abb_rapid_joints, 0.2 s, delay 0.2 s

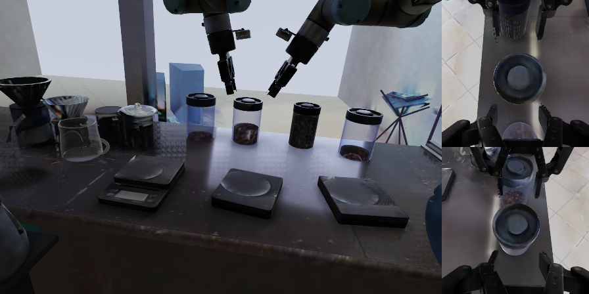R joints 97 -63 87 -118 -62 99, 623 -40 169, 0 48 -88, 100 0 0, 59. L joints 58 -64 86 -121 -103 -122, 623 88 165, 0 -26 -97, -100 0 0, 61. Camera -235 3 334, 91 12 -39, 14 -99 5
T_ROB_R: MoveAbsJ [97.4,-63.2,87.2,-118.0,-62.3,99.0], vmax, fine, tool0;
T_ROB_R: g_MoveTo 59.2;
T_ROB_L: MoveAbsJ [58.2,-63.8,85.9,-120.9,-102.6,-122.0], vmax, fine, tool0;
T_ROB_L: g_MoveTo 60.5;

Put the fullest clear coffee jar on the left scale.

T_ROB_R: MoveAbsJ [98.0,-61.9,88.6,-120.9,-62.3,99.6], vmax, fine, tool0;
T_ROB_R: g_MoveTo 59.6;
T_ROB_L: MoveAbsJ [58.2,-62.8,87.7,-123.7,-102.6,-122.1], vmax, fine, tool0;
T_ROB_L: g_MoveTo 60.2;
